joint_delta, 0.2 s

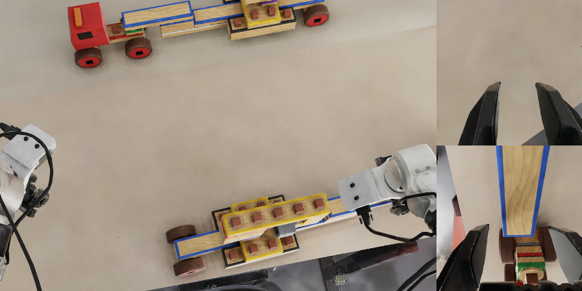R joints -116 -91 130 -8 17 10 59, 244 -289 72, 2 -17 -99, 99 15 -1, 55. L joints -107 81 -98 12 -44 60 -64, 288 282 123, 13 -11 -99, -65 -76 0, 30. Camera 70 17 929, 31 -3 -95, -10 -100 0

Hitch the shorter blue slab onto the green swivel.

R516509503506501497480501 L500500500500500500500499
